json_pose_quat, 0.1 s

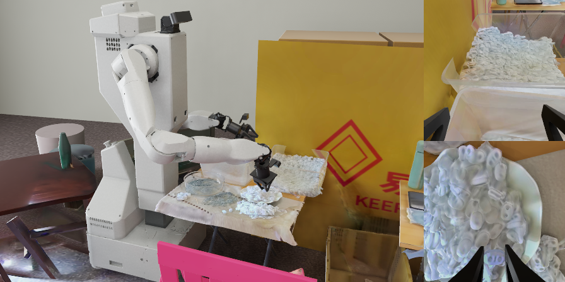R 577 -90 71, 5 35 -94, 91 -41 -10, 20. L 441 247 181, 93 1 -37, 0 -100 -1, 89. Camera 893 -1730 902, -31 89 -34, 94 33 0
{"right": {"position": [0.577, -0.090, 0.071], "rotation": [0.135, -0.831, -0.526, -0.118], "gripper": 0.020}, "left": {"position": [0.441, 0.247, 0.181], "rotation": [0.005, -0.827, 0.003, -0.562], "gripper": 0.089}}

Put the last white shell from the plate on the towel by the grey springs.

{"right": {"position": [0.560, -0.100, 0.073], "rotation": [0.129, -0.824, -0.539, -0.117], "gripper": 0.015}}
